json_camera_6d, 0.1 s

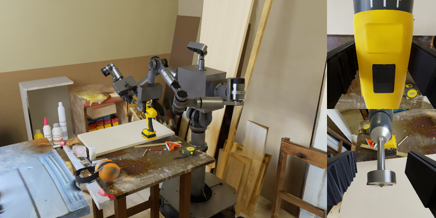R -191 -62 1967, 53 79 -32, -82 38 -42, 60. L -92 4 1838, -11 87 48, 84 -19 52, 53. Camera 870, 0 -94 -34
{"right": {"position": [-0.191, -0.062, 1.967], "rotation": [0.206, -0.486, -0.849, -0.824, 0.381, -0.419], "gripper": 0.060}, "left": {"position": [-0.092, 0.004, 1.838], "rotation": [-0.539, -0.459, 0.706, 0.835, -0.185, 0.517], "gripper": 0.053}}

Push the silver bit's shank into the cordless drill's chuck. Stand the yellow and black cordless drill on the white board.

{"right": {"position": [-0.234, -0.099, 2.006], "rotation": [0.201, -0.483, -0.852, -0.822, 0.390, -0.415], "gripper": 0.060}, "left": {"position": [-0.092, 0.004, 1.838], "rotation": [-0.540, -0.459, 0.706, 0.835, -0.187, 0.518], "gripper": 0.012}}
